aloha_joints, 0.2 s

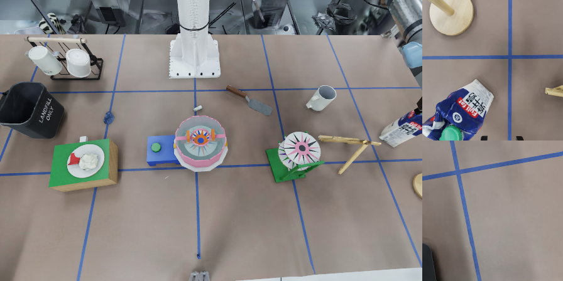R joints 93 -94 94 -101 132 1, 429 -867 207, -11 -3 -99, -18 -98 4, 87. L joints -87 -93 -98 -78 -128 -3, 507 795 250, -5 15 -99, -1 -99 -15, 34. Camera 852 -1 823, -41 6 -91, 6 100 4
[-1.512, -1.630, -1.714, -1.369, -2.233, -0.049, 0.39, 1.621, -1.638, 1.644, -1.760, 2.307, 0.018, 0.99]

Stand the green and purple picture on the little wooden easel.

[-1.250, -1.724, -1.770, -1.155, -1.946, -0.208, 0.39, 1.621, -1.638, 1.644, -1.760, 2.307, 0.018, 0.99]
